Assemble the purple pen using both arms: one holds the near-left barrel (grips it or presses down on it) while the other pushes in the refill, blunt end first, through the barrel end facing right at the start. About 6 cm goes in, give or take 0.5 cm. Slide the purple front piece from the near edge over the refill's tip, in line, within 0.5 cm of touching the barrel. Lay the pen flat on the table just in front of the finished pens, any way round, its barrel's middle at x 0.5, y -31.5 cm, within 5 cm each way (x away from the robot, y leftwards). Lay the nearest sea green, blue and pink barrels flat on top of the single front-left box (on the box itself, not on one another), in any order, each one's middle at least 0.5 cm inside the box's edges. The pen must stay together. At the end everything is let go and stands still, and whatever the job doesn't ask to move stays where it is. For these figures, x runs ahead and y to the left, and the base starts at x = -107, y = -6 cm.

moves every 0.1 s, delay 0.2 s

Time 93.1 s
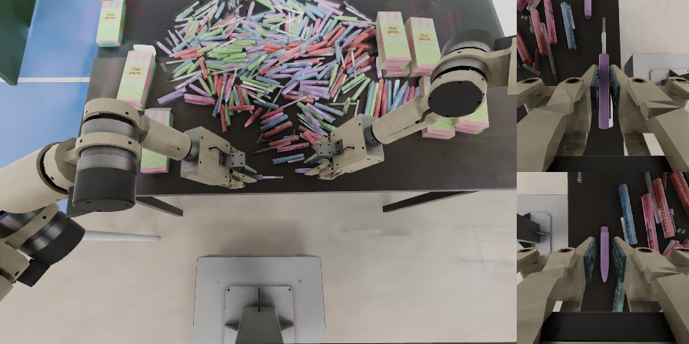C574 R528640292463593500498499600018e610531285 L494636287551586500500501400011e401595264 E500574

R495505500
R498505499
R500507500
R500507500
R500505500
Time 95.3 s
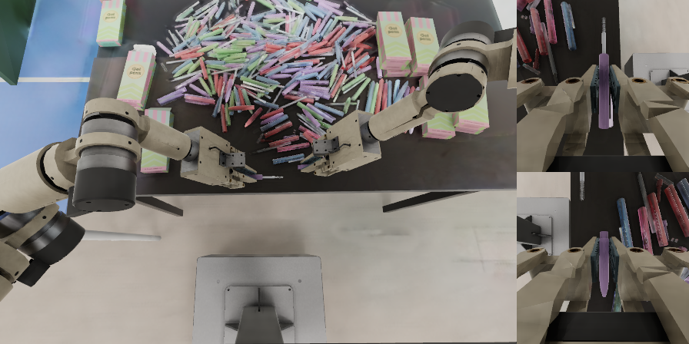C574 R526637292463593500498500600010e608528284 L494636287551586500500501400011e401595264 E500574

hold
R493499494e492497500
R481499481500501500490e478491499
R481500479e476490498
R492500490e488495499
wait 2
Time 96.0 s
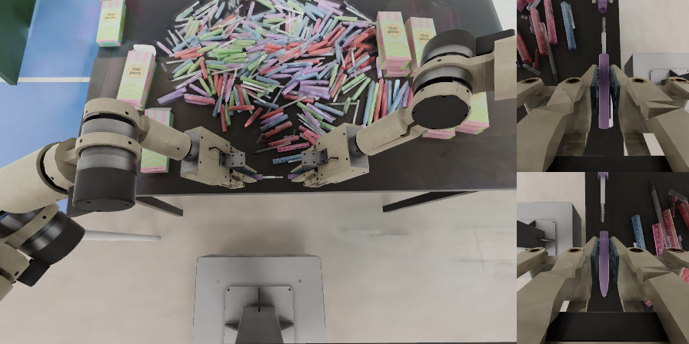C574 R520637286463593500499500600010e602526284 L494636287551586500500501400011e401595264 E500574

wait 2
R498500500
R495501499500501499490
R494500499
R495499500
R497500501
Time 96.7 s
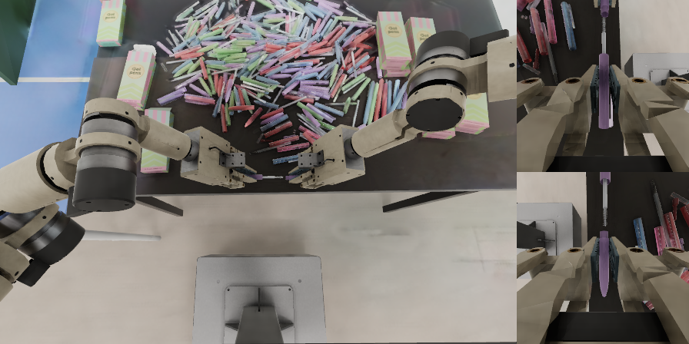C574 R518637285464593500500500600010e599525283 L494636287551586500500501400011e401595264 E500574

R497500500
R496500500
R497500500
R497500500
R497500500
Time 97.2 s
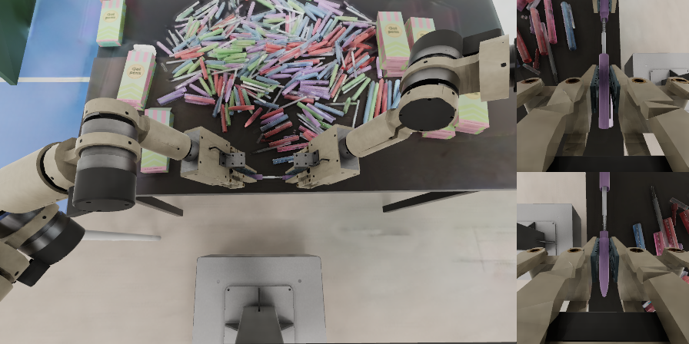C574 R517637286464593501500500600010e598525283 L494636287551586500500501400011e401595264 E500574

R498500500
R498500500
R497500500
R497500500
R498500500
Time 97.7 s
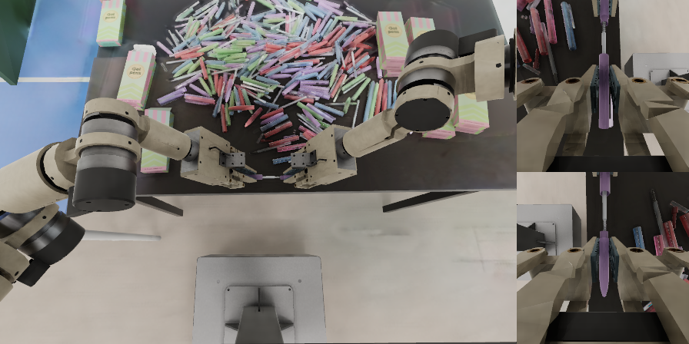C574 R515637286464593501500499600010e597526283 L494636287551586500500501400011e401595264 E500574

R498500500
R497500500
R497500500
hold
R499499500
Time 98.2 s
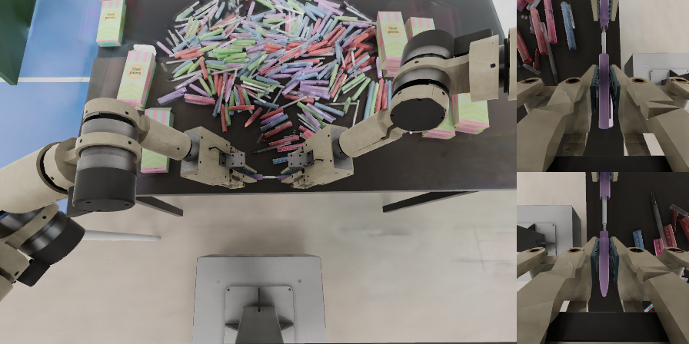C574 R514637286464593501500499600010e595526283 L494636287551586500500501400011e401595264 E500574

R498499500
R497500500
R497500500
R498500500
hold
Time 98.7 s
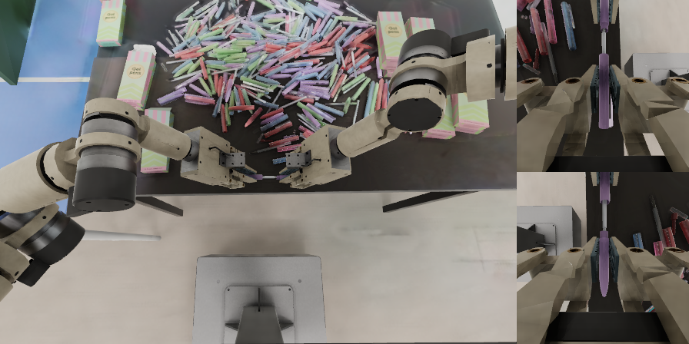C574 R513637286464593501500500600010e595526283 L494636287551586500500501400011e401595264 E500574

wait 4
R501499500500499500490
R500499500
R498500500
R495500500
R493500500
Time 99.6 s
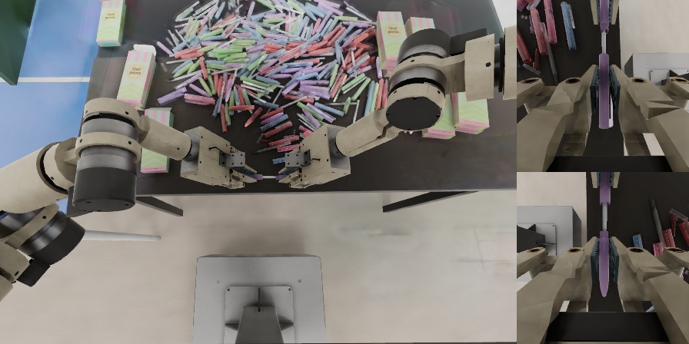C574 R513637286464593500500500600010e594526283 L494636287551586500500501400011e401595264 E500574

R493500500
R495500500
R495499500
R495499500
R495500500
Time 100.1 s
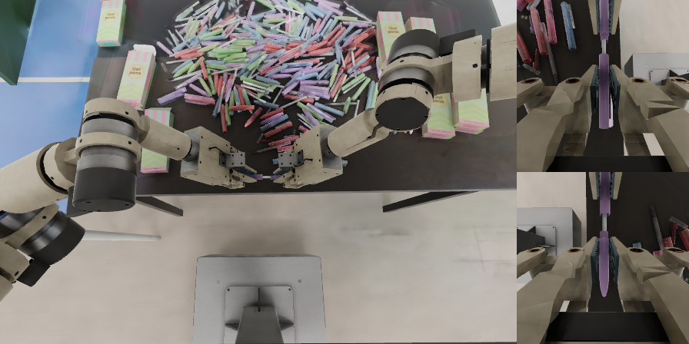C574 R509637286464593500500500600010e592527283 L494636287551586500500501400011e401595264 E500574

R495500500
R496500500
R497500500
R497499500
R497499500
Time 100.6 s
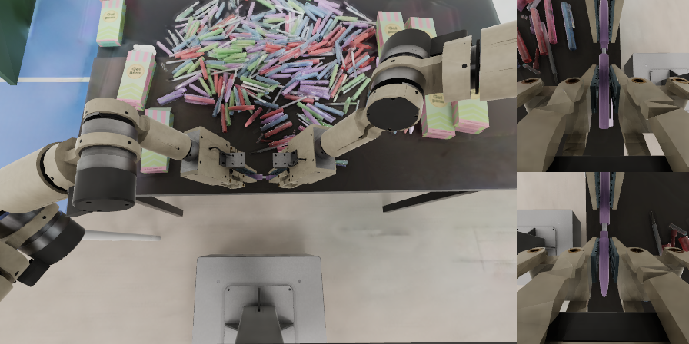C574 R507637286464593500500500600010e590528283 L494636287551586500500501400011e401595264 E500574

R497500500
R498500500
R498500500
R498500500
R498500500
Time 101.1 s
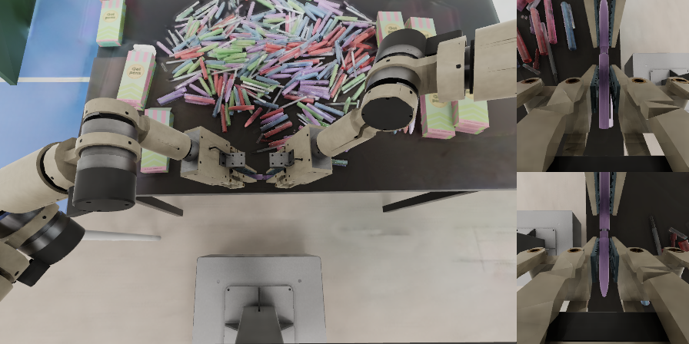C574 R505637286464593500500500600010e588528283 L494636287551586500500501400011e401595264 E500574

R498499500
R498499500
hold
R499500500
R498500500
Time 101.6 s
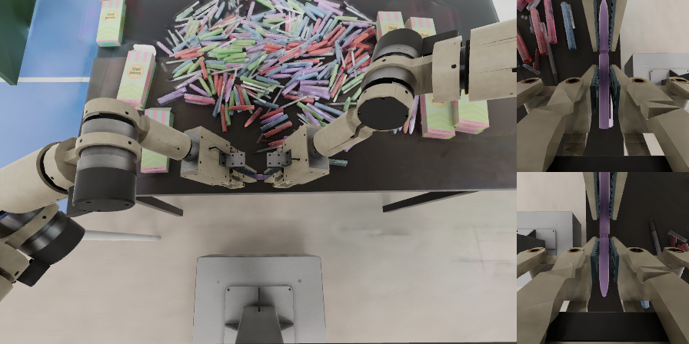C574 R504637286464593500500500600010e587528283 L494636287551586500500501400011e401595264 E500574

R498500500
hold
R499499500
hold
hold
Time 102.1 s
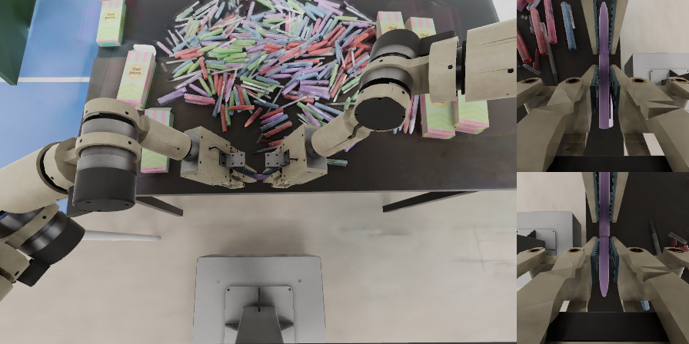C574 R504637286464593500500500600010e587529283 L494636287551586500500501400011e402595264 E500574

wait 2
B501496500
B501491500
B501487500
B501483500
B501482500
B501481500
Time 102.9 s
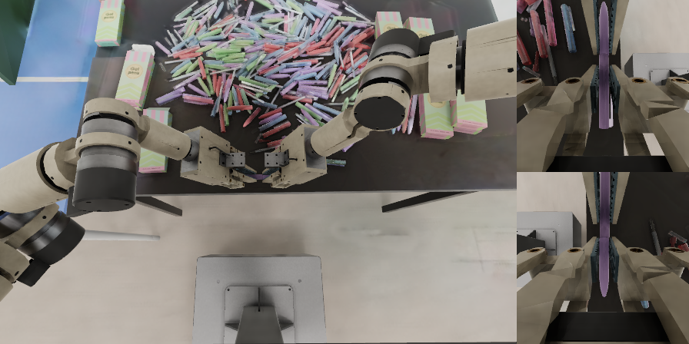C574 R505638289464593500499500600010e588530286 L496637289551586501500501400011e403596266 E500574

B501481500
B501481500
B501481500
B501481500
B501481500
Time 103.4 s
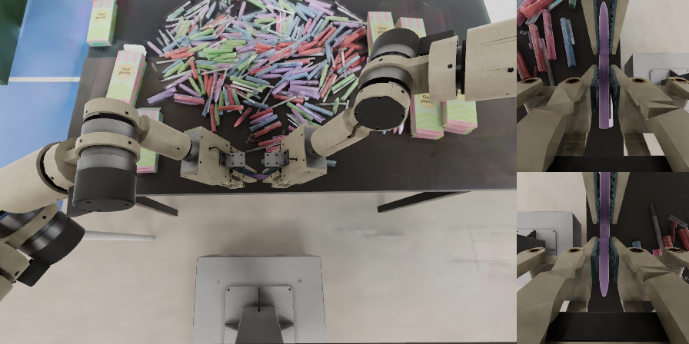C574 R504639286464593500498500600010e587530283 L495638286551586501501501400011e402596263 E500574

B501481500
B501481500
B500481500
B500481500
B500481500
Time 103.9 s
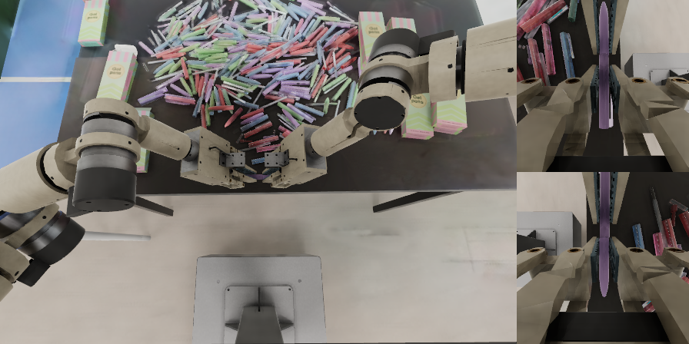C574 R506637291464593500498500600010e589529290 L496637292551586501501501400011e404595268 E500574

B500481500
B500481500
B500481500
B500481500
B500481500
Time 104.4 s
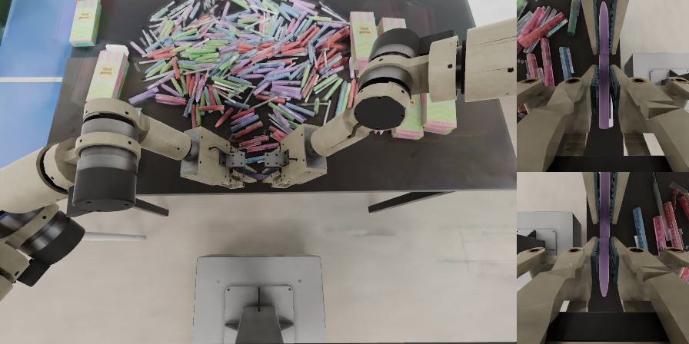C575 R506637284464593501501500600010e589529280 L497637285551586500498501400011e403595264 E500574

B500486500
B500491500
hold
hold
hold
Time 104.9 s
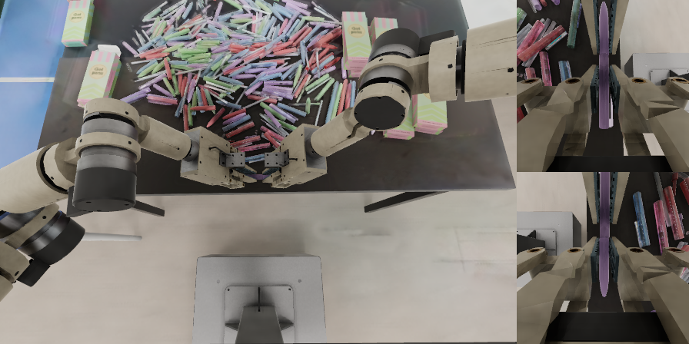C575 R505641283464593500498500600010e588533281 L496641284551586501501501400011e403599260 E500574

hold
L500500500500500500516
L500500500500500500516
L500500500500500500513
hold
hold
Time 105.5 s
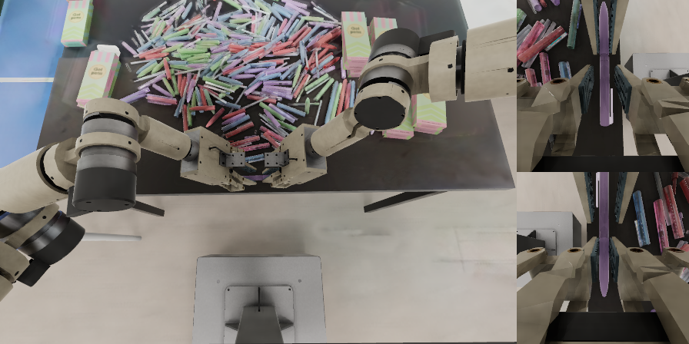C575 R505641283464593500498500600010e588533281 L496641284551586501501501400024e403599260 E500574

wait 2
R500500500500500502490
R501500500500500504490
R502500500500500505490
R503500500500500505490
R505500499500500505490
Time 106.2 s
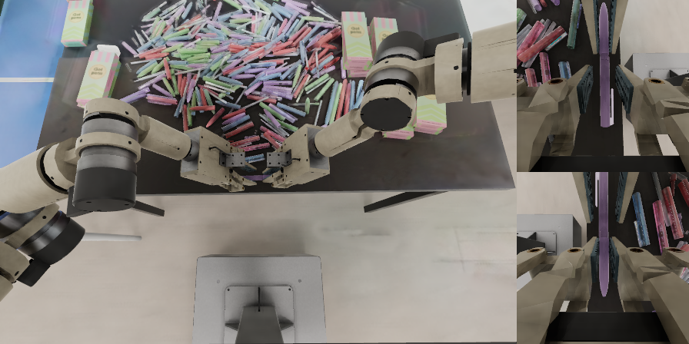C575 R505641283459591500498499600010e592534282 L496641284551586501501500400025e403599260 E500574

R506500499500500506490
R509500500500500506490
R511500500500500506490
R512500500500500505490
R513500500499500504490
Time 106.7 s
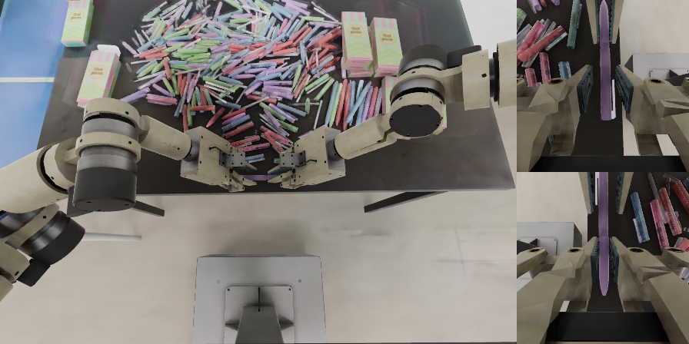C575 R509641283450586500498499600010e602536283 L496641284551586501501500400025e403599260 E500574

R512499500499500503490
R512499500
R513500500500500502490
R513500500
R513499500
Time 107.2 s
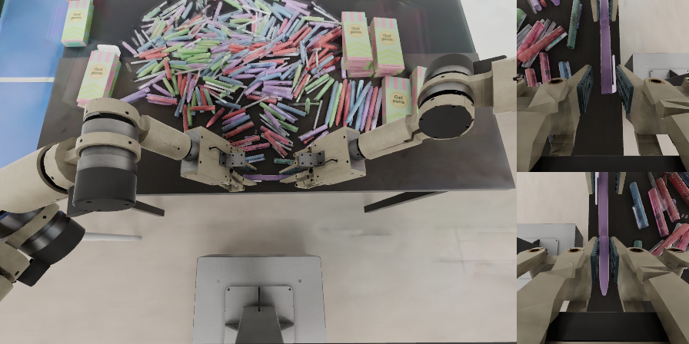C575 R515641283446584499498500600010e612539283 L496641284551586501501500400025e403599260 E500574

R509499500
R510500501 L499500500500499500495
R513500501 L497500501500499500495
R513500501 L497500502
R513500501501501501490 L497499502
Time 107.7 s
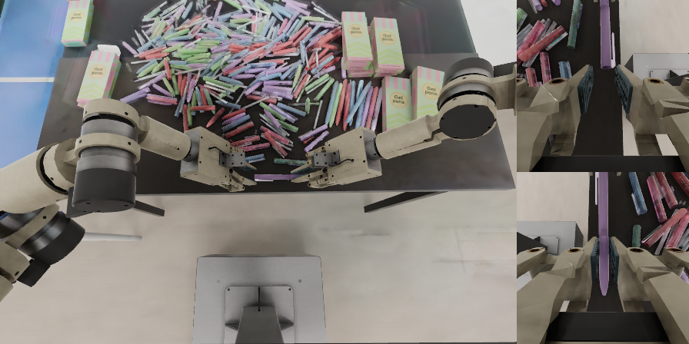C575 R523641283446584499498500600010e620540282 L495641284551586501501500400021e403599260 E500574

R513500500 L497500502500499500500
R514500500 L497500502
R511499501 L498500502500498500500
R510500503 L498500502
R512500504 L497500502
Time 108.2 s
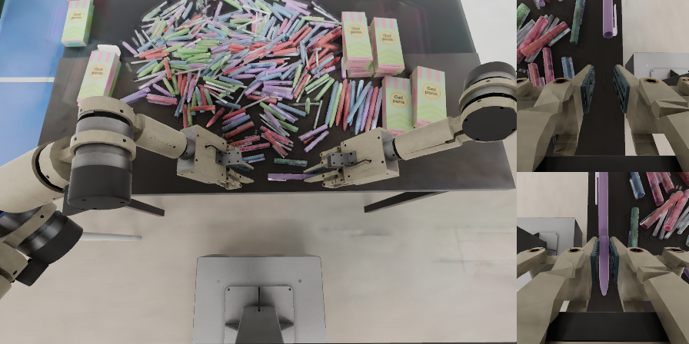C575 R530641284445584500498499600010e627540281 L494640285551586502503501400021e402599260 E500574

R512500505 L497500502
R512500505 L497500502500499500500
R512500505 L497500502
R512500505 L497500502500498499500
R512500505 L497499502
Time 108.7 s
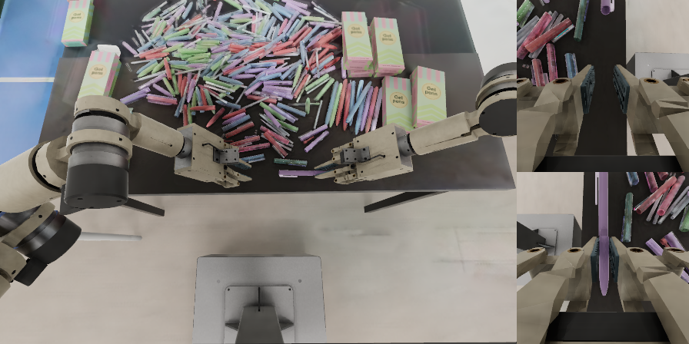C575 R537642286445584500498499600010e634542279 L493641286550586502504500400021e400599260 E500574

R507500503
R506500505 L499500501
R508500508 L498500501
R509500510 L498500501500499500500
R509500511 L498500501
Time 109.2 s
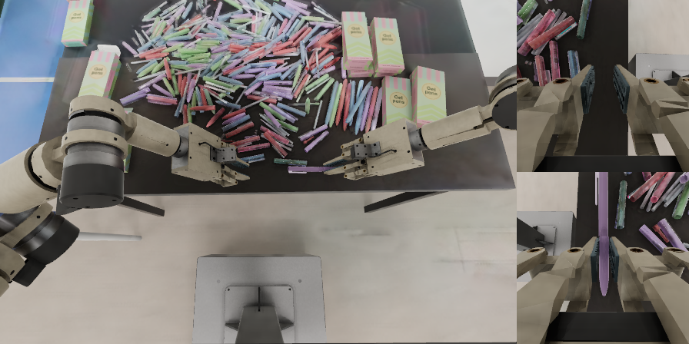C575 R541642289445584499498499600010e639544277 L491640286551586503505500400021e399600259 E500574

R508499509 L498500501
R508499509500501501490e504495497 L498500502
R509500510e504495497 L498500502500499500500
R511501510 L498500501
R510500510 L498500501
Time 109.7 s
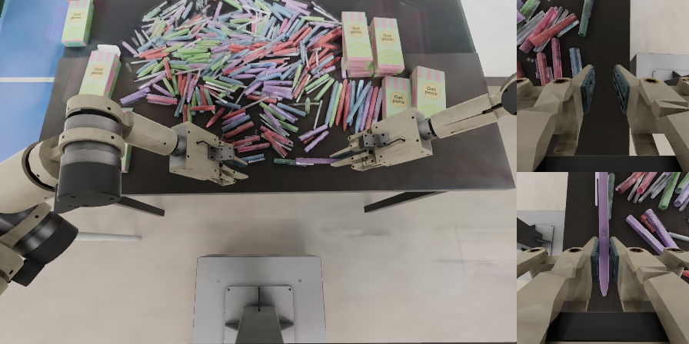C575 R546642294445583499499500600010e643545275 L491641287551586504506500400021e399600259 E500574

R509500510 L498500502500499500500
R510500505 L497500502500498500500
R513501501500500499490e501488498 L497500502
R514501501500500497490e499484499 L497500502
R515501501501500497490 L496500503500498500500
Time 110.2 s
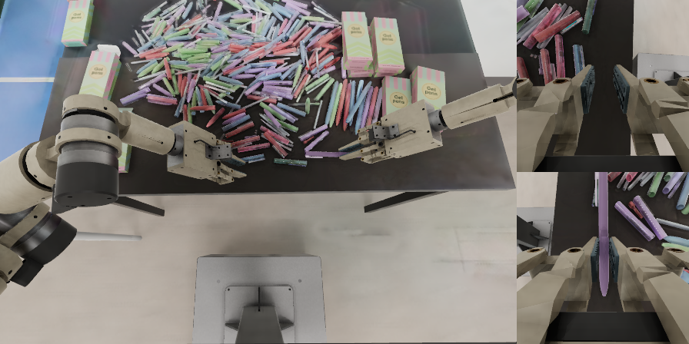C575 R552643298445583499499500600010e646545274 L489641288551586504508500400021e398600259 E500574

R514500501500500498490 L496500503
R511500500 L497500501
R510501501501501498490 L497500502500499499500
R513502501501501496490e499488499 L496500503
R514501500500500496490e498488499 L495500503500498500500
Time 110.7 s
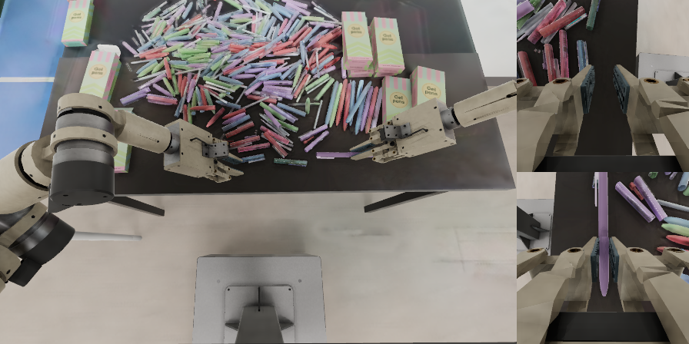C575 R559643298449586499499500600010e646541273 L488641289552586506510500401021e396601259 E500574

R514501500500500496490 L495499503
R508501501 L497500502
R508502501501500498490 L497500503500498500500
R512503500501500496490 L495500504
R513503500500500496490 L494500504500498499500
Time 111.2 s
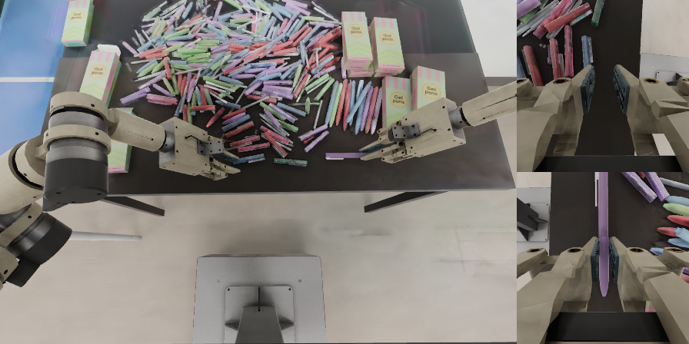C575 R565644298455589499498500600010e645536272 L485640291551585507513500401021e394601258 E500574

R510505501500500496490 L492500505500497499500
R508507501501500495490 L491500506500496500500
R503506500501500497490 L491500507500496500500
R499506500 L490500507500497499500
R497506500 L494500503
